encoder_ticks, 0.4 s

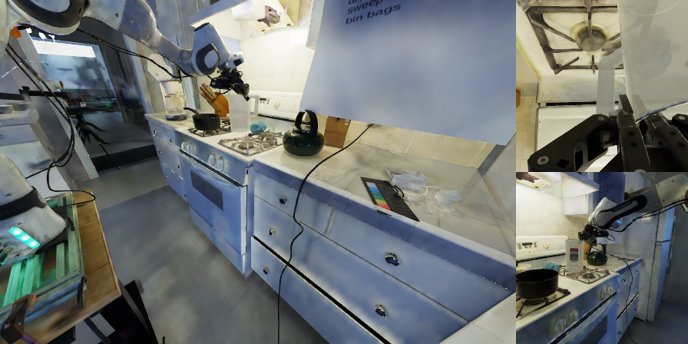R joints 2 31 -1 -82 -1 156 4, 866 16 232, 67 0 -75, 1 100 1, 8. Camera 207 -698 310, 64 60 -48, 69 -72 2
2071,2403,2035,1113,2035,3823,2090,8

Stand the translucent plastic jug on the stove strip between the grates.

2105,2494,2044,1271,2020,3748,2095,0
